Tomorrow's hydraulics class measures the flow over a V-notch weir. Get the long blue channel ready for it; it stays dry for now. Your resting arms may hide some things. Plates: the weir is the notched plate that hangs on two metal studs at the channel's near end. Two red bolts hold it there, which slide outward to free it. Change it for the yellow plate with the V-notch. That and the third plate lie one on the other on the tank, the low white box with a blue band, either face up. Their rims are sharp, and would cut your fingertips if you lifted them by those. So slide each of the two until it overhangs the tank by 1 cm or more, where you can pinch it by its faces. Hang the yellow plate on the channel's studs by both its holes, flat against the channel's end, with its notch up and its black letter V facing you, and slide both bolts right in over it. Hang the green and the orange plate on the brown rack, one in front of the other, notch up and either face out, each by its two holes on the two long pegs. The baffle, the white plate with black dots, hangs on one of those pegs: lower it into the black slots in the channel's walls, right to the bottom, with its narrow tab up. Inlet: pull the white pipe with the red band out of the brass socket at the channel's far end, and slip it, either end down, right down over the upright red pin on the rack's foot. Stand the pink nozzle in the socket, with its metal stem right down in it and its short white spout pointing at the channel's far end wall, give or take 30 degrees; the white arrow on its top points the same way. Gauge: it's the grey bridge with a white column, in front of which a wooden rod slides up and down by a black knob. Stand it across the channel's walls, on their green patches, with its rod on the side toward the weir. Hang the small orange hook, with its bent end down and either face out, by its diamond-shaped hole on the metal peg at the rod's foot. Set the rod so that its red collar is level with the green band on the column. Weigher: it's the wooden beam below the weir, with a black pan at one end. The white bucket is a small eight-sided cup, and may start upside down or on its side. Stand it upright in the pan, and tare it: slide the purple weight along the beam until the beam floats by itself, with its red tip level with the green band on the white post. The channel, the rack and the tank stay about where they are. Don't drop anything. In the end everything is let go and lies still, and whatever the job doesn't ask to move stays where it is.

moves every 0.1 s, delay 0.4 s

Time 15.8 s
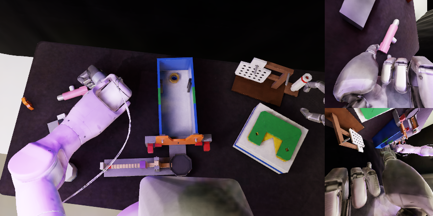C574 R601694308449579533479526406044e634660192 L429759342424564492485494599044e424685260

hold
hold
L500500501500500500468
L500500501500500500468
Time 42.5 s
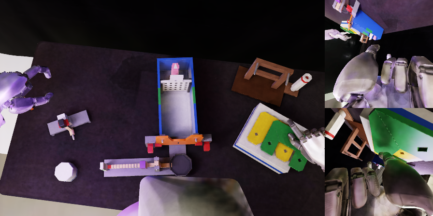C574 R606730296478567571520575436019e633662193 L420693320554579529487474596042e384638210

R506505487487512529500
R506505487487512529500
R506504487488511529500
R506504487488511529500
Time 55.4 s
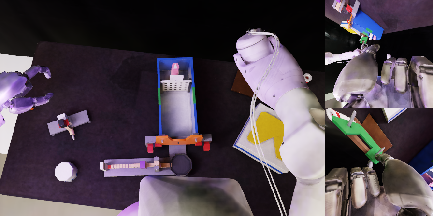C574 R580720352544588484463502407015e575636263 L424695318554580527494472596036e384640211

R481490451501476510500 L554531479505523508500
R484496454501471509500 L554527475505524508500
R487502463501468508500e537484474 L555523471505524508500
R489505466501468507500e534493478 L554517468506524508500
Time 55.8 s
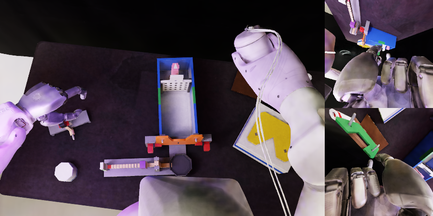C574 R573712346541591490474501403015e579627258 L446709308549586515532466588029e384649215

R489506467501468507500 L554513466506525507500
R489506468500468507500 L553514466506526507500
R489506468500468507500 L552517467507526507500
R489506468501468507500 L534535482508529508500e519526533
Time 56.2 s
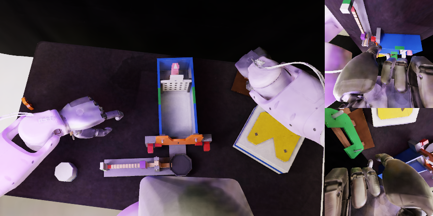C574 R566712328531595508520502402015e593616246 L469719294542591506565465568029e386661221

R489507468501468506500 L517553496508531510500e523505552
R489507468500468506500 L507532502505518506500
R489507467500467507500 L502508502503506502500
R488508467501467507500
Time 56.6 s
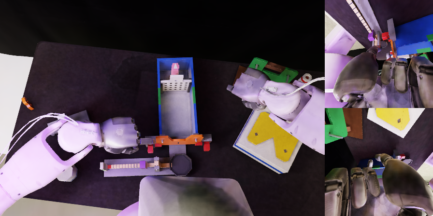C574 R560715314513597521564508423015e602617240 L487730281532595501590469532029e391671230

R487510467501468507500 Le500489506
R481522464500471507500 Le500486508
R476533462500473507500 L499499502
R472541464500480506500
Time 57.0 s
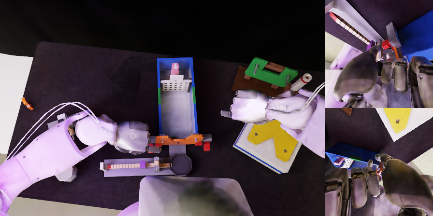C574 R555718301493597524592516463015e606621240 L489738281528596501595472516029e396671240

R471546468499486505500
R483527481499493503500 Le501492505
R495507495e506511500 Le501492505
Re507506497
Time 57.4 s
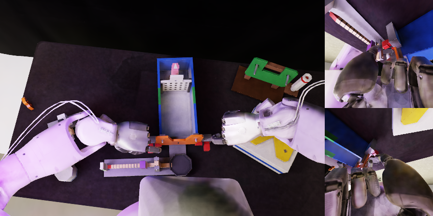C574 R545731286476595519597525501015e607629244 L489738281528596501595472516029e396668241

hold
hold
hold
R499504500500500500513 L501504500
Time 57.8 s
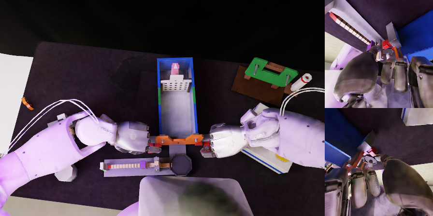C574 R540738281472595517596527507015e606636248 L489738281528596501595472516029e396666242

R498509501500500500513 L503509500
R497511502500500500507 L504512499
R496511502e503515502 L504512499e506495511
R496511502e504516501 L504511500e506492514
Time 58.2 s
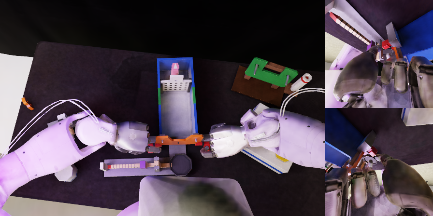C574 R540738281472595517596527507021e607638248 L489739281528596501595472516029e396666243

R497511501 L504509502
R498506500 L502506500
L501502499
hold
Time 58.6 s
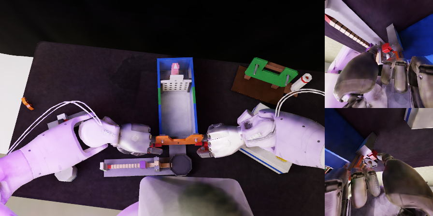C574 R539743282472595517596527507027e607642249 L491744281528596501595472516029e398666245

hold
R500500501500500500483 L500501499499500500482
R500500500500500500483 L500501499499500500482
R499500499500500501493 L500500500500500500493
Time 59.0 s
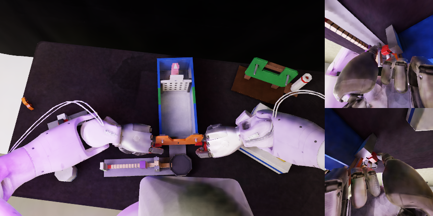C574 R538745282472595517596527507027e607644250 L491745281528596501595472516029e399666247

R499500500500500501495 L501499501500500500495e501494504
R500500500500500500495 L501500501500500500495e501494504
R500500500500500500495 L501500500500500500495
R500500500500500500505 L501499500501500500505
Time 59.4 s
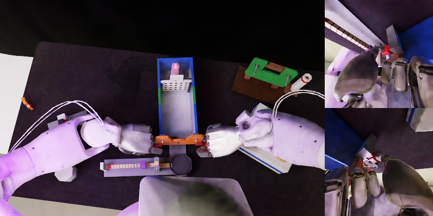C574 R538745283472594517596527507019e607644250 L491745281528596500595473516018e399666247

L500499501
R503500500 L497500500
R506500500 L494500500
R508500500 L493499500
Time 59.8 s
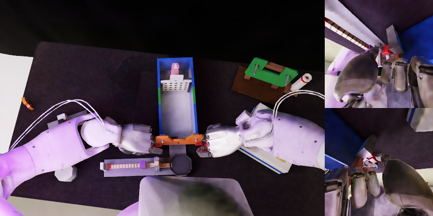C574 R538745283472594517596527507019e607644250 L491745281527596501595473516018e399665248

R508500500 L492499500e499488503
R508500500 L492499500e500486504
R508500500 L493499500
R506500500e507504495 L495499500
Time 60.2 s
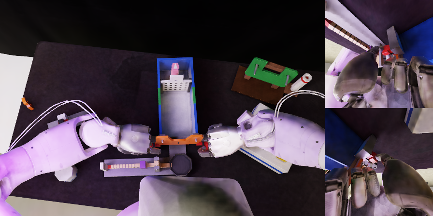C574 R540745283472594517596527507019e608644249 L489745281527596501595473516018e399663247

R504500500e506504496 L497499500
Le502493504
Le503493505
hold
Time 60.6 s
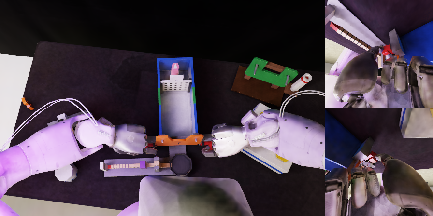C574 R543745283472594517596527507019e609644248 L486745281527596501595473516018e398660248

hold
hold
R500500500499500500514 L500499500500500499514
R500500500499500500513 L500499500500500499513
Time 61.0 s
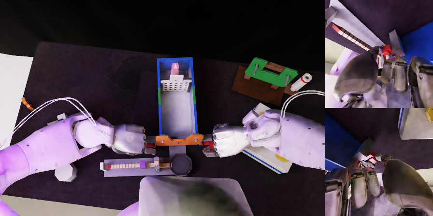C574 R544745283472594517596527507019e610645247 L486745281527596501595473516018e399659248

R500500500500500500507 L500500500500500500507
Le502496504
Le502496504
hold
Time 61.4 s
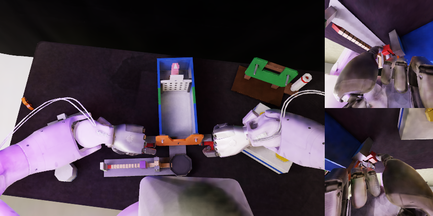C574 R544745283472595516596527507027e610645247 L486745281528596501595472516026e399658248

hold
hold
R502491498 L498491500
R505483497 L496483500
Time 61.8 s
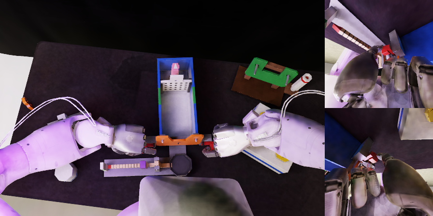C574 R544745283472595517596527507027e610644247 L486745281528596501595473516026e399657249

R504477499499506503500 L486476505499494499500
R502473500497512506500 L478472509498489498500e485482478
R498472502494520510500 L465470517497479497500e481482466
R495473504493526513500 L456468524496470495500
R494476505492528514500 L451468526495468494500
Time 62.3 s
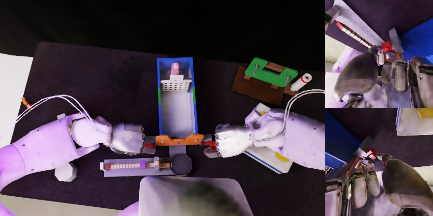C574 R545738282471594517596529503027e613642243 L484739282529596501594472519026e395654244

R494477505490528515500 L451468526495469493500
R493483504488527515500e519516474 L452468526494470492500
R493488504487526514500e516517478 L452468525494471491500
R493494504485525513500 L452468525495472490500
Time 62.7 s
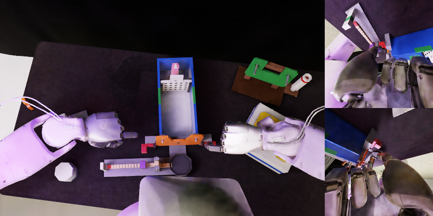C574 R543727283460589521584544468027e621641233 L467725291533594507578468555026e388649229

R493498505484524514500 L452468526495472489500
R493500504482522514500 L452468526495474487500
R492500504480521514500 L452468525495475486500
R492499505478519514500 L452468525495476486500
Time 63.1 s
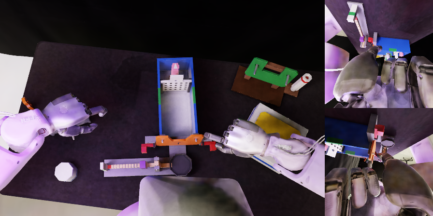C574 R540721286450583522552550431027e627646225 L447711304541590515542467584026e384648214

R492499505476517514500 L453468525495476485500
R491499504476516514500 L473482514497487492500
R491499504476516514500 L493496503500497498500
R495500502486509508500
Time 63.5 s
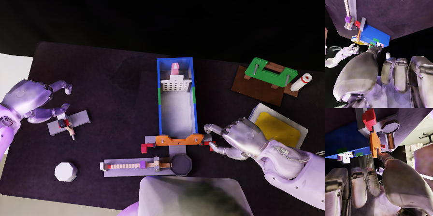C574 R537721288438576517516534407027e627650224 L427697316551582525500471596026e383649207

R498500500497501502500
hold
hold
hold
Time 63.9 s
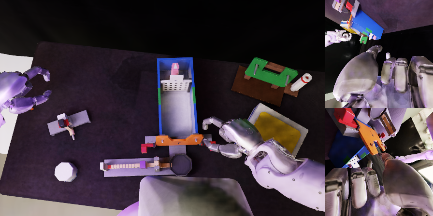C574 R534720290427567509493506400027e627652225 L421693320554579529487473595026e383649206

hold
R495505500499500500494
R491509500498500500494
R490509500
R491508500499500500500
R492507500
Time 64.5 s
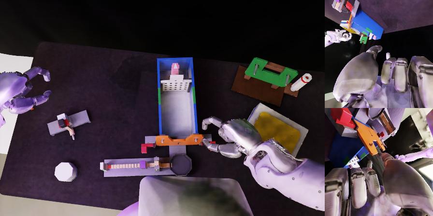C574 R533721290426567509493506400026e626653226 L421693320554579529487473595026e383649206

R492507500
R495504500
hold
hold
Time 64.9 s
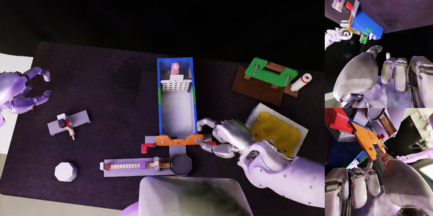C574 R529725290426567507494504400023e624654231 L421693320554579529487473595026e383649206

hold
R500500500500501500478
R500500500500501500478
hold
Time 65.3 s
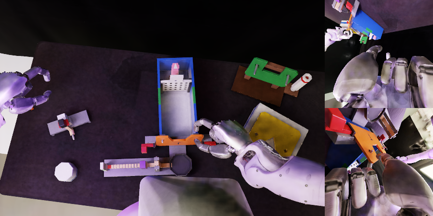C574 R528726290426567507494504400023e623654233 L421693320554579529487473595026e383649206

hold
hold
hold
hold
